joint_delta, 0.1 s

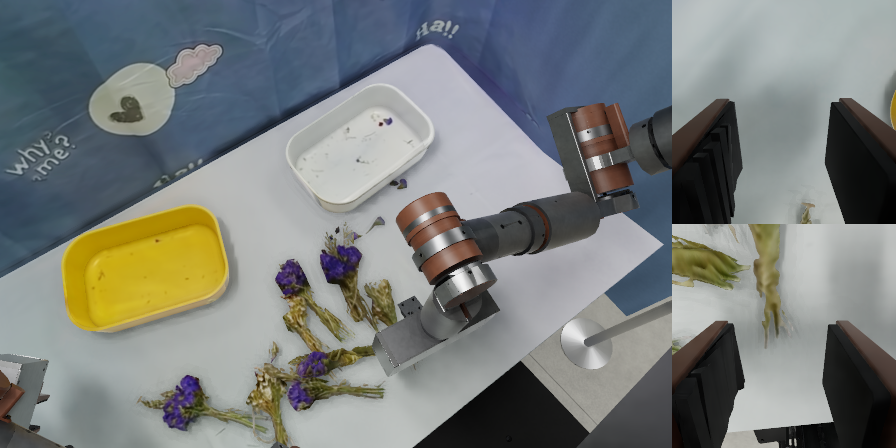R joints -58 107 37 -88 19 117 87, 205 11 65, -1 0 -100, -22 -98 0, 31. L joints -113 -107 73 -119 24 119 -25, 457 458 113, 28 2 -96, 63 -76 16, 31. Camera 176 190 809, 31 -26 -92, -64 -77 0

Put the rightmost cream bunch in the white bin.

R498498498499500498501499 L500500500500500500500499
